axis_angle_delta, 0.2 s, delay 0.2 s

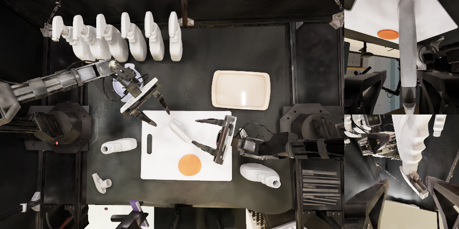R -7 -45 208, 26 96 11, -96 26 -3, 57. L 36 67 174, -62 -60 -52, 69 -73 2, 49. Camera 2 -16 856, 7 7 -100, 1 -100 -7

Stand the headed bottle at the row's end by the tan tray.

right position: 1.3 -1.6 -1.1; rotation: -0.90 -0.05 -0.43 12.2; gripper: 5.8
left position: -2.1 2.8 2.7; rotation: 0.10 -0.57 -0.81 10.0; gripper: 5.0
